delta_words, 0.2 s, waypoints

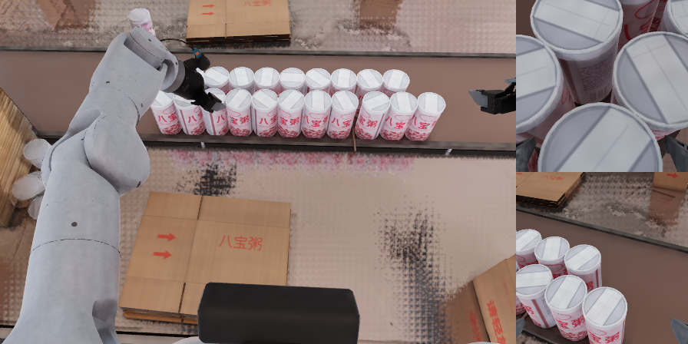R 430 577 528, -28 57 77, 94 2 33, 82. L -134 744 660, 45 83 33, 59 1 -81, 76. Camera 880, -3 86 51, 100 3 0

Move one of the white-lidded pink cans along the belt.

L right 0 tipaway 0 close 56
